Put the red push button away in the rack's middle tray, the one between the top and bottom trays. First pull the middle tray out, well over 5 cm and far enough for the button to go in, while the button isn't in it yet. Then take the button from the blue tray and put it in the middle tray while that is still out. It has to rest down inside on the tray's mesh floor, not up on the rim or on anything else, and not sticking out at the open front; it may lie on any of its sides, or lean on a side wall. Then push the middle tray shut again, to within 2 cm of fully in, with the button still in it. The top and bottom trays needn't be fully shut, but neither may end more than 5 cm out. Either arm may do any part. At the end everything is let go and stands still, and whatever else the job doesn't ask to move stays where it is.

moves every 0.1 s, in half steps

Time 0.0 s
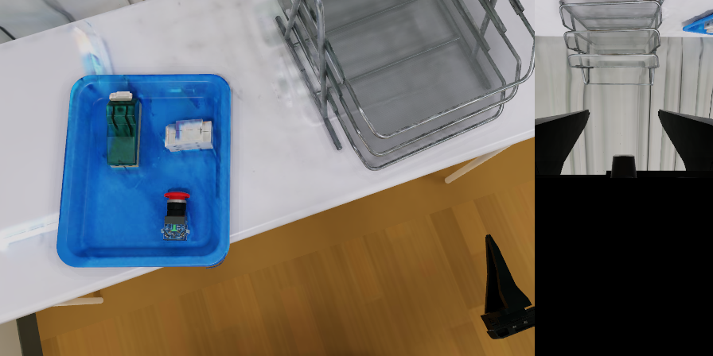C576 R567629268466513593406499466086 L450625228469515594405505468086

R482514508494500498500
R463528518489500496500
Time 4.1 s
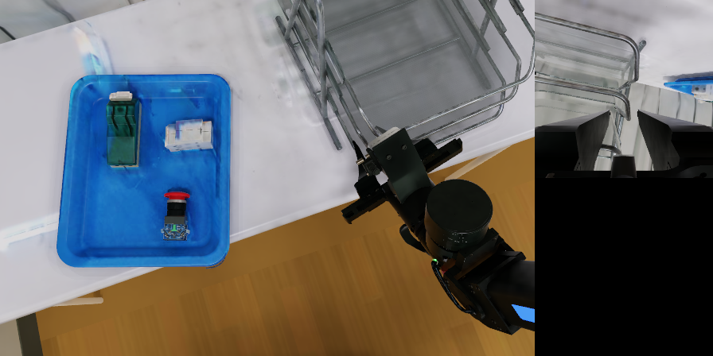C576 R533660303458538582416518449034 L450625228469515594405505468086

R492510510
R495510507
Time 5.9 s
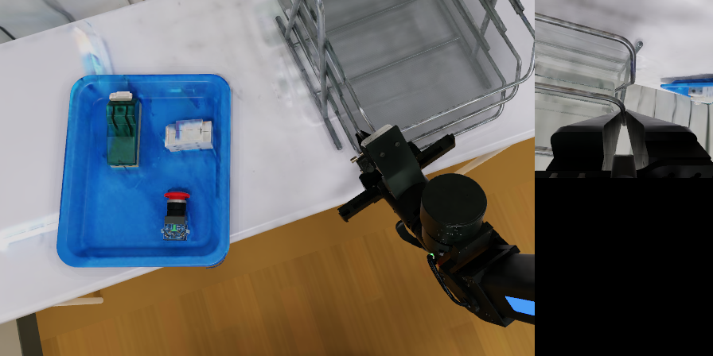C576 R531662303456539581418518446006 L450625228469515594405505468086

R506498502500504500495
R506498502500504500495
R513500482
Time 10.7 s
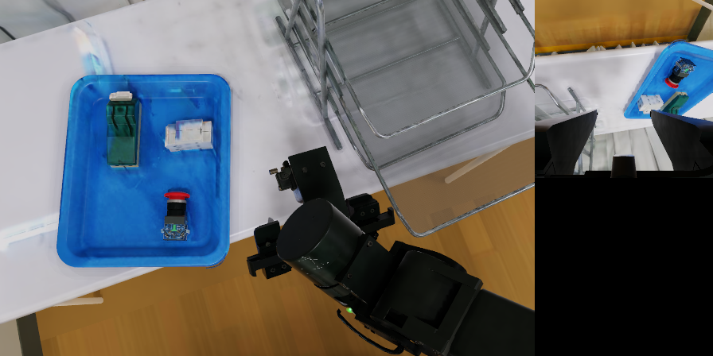C576 R507653273470584546406483470066 L450625228469515594405505468086

R446520496471508498500
R448516495475508499500
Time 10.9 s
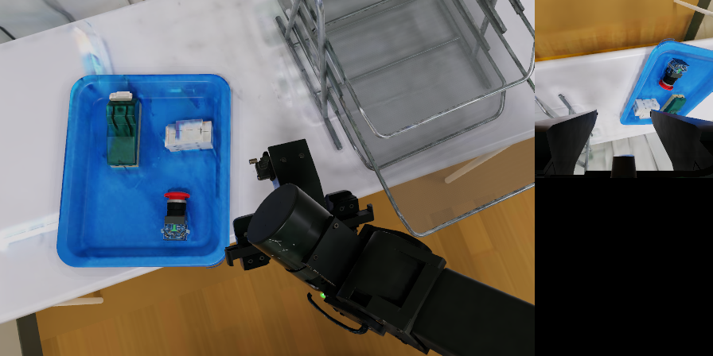C576 R501654274471587540406480474066 L450625228469515594405505468086

R452522492477506498500
R444528496478506496500
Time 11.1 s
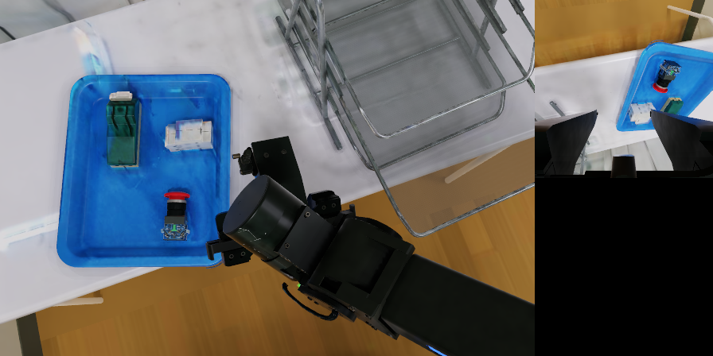C576 R496656274472589535405479477066 L450625228469515594405505468086

R433534496477506498500
R462524494484504496500
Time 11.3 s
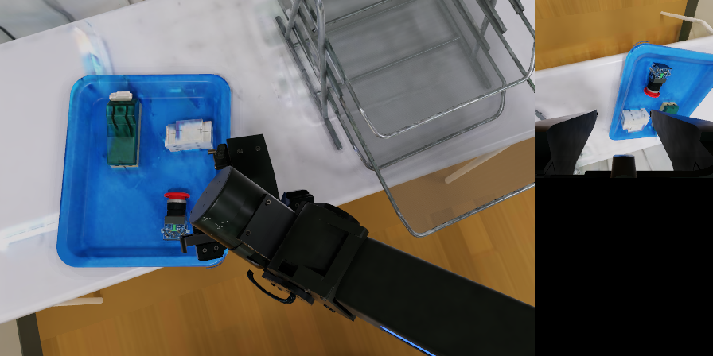C576 R490658274472591531405477480066 L450625228469515594405505468086

R464526495484506496500
R451532499480506497500
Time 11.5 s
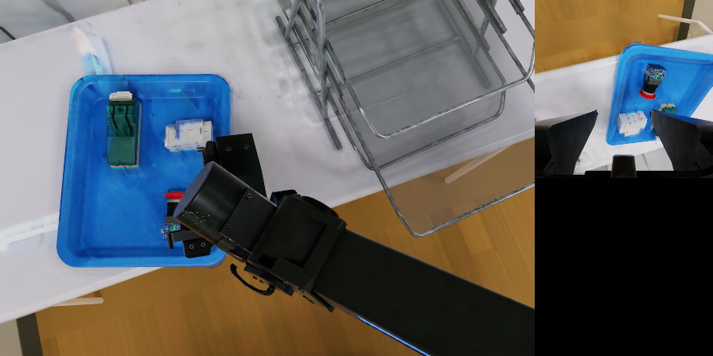C576 R485660274472592527404476483066 L450625228469515594405505468086

R442540495477506498500
R467532492482504495500
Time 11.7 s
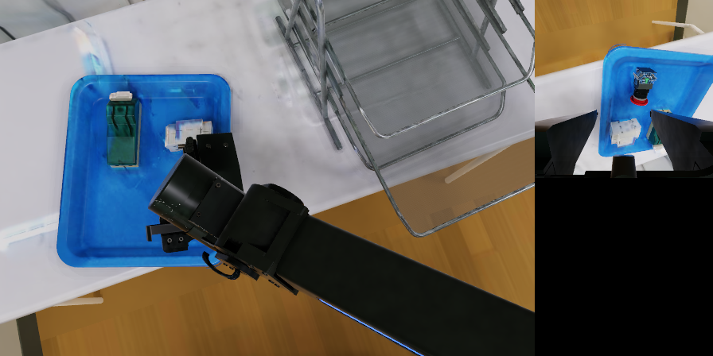C576 R480663274472593522404475486066 L450625228469515594405505468086

R473526492487504495500
R474522496489504496500
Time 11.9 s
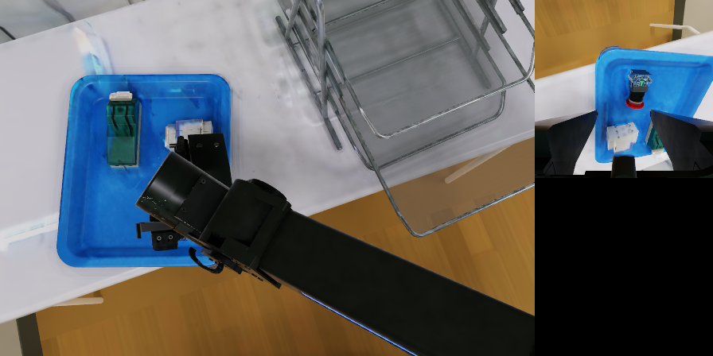C576 R476664274472594520404474488066 L450625228469515594405505468086

R474524494488502498500
R481524493489502496500
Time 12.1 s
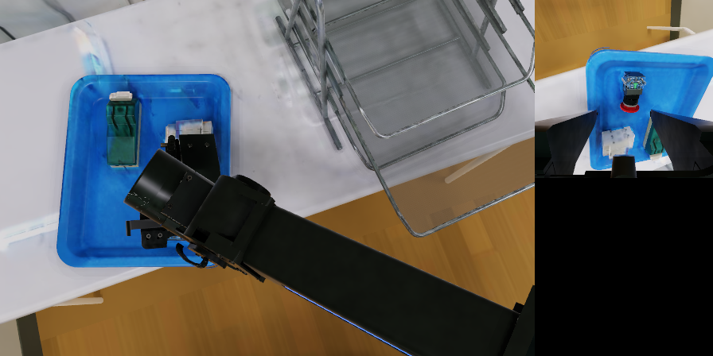C576 R473666274472594517404474490066 L450625228469515594405505468086

R487520495489502496500
R491518495491502495500
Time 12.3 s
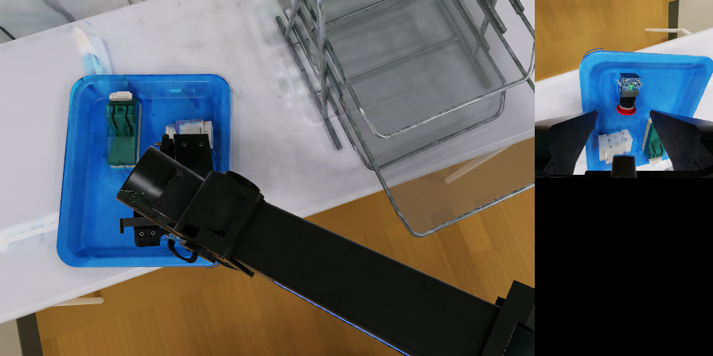C576 R471667274472595515404473491066 L450625228469515594405505468086

R493518495493500495500
R493518495493500495500
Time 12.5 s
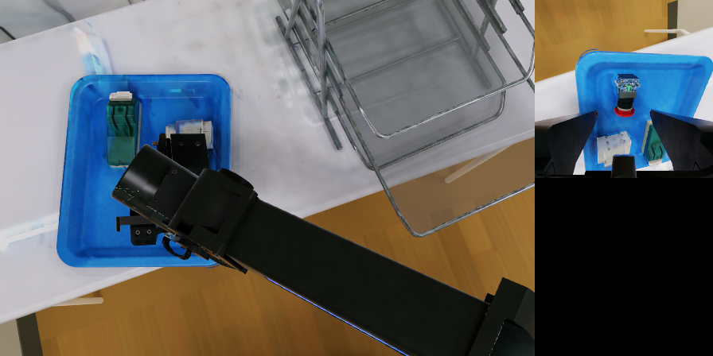C576 R470667274472595514404473492066 L450625228469515594405505468086

R491518495493500495500
R494516493493500495500
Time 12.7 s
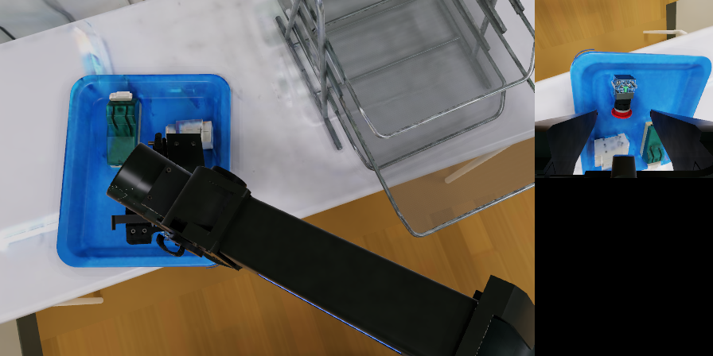C576 R469668274472595513404473493066 L450625228469515594405505468086

R500514494493500495500
R504512495496500494500
